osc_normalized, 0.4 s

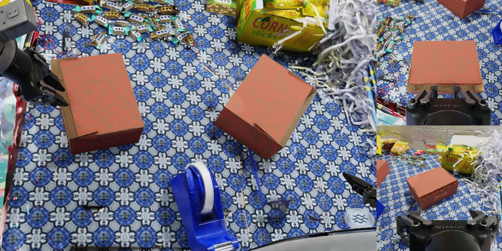R 296 -334 157, 76 24 -60, 29 -96 -2, 102. L 477 186 79, 11 -55 -83, -98 -18 -1, 30. Camera 7 217 855, 45 -28 -85, -13 -96 25

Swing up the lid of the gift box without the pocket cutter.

[0.000, 0.000, 0.000, 0.000, 0.000, 0.000, -1.00, -0.011, 0.057, -0.169, -0.386, -0.076, -0.001, 0.41]
